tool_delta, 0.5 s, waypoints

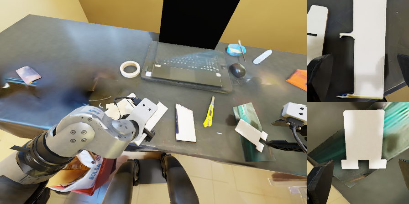R 410 312 50, -15 98 12, 69 1 73, 79. L -19 350 84, 27 89 36, 79 0 -61, 78. Camera 381, 4 89 45, 100 -5 0

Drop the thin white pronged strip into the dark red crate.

R496500499500499501501 L512507495497505501502
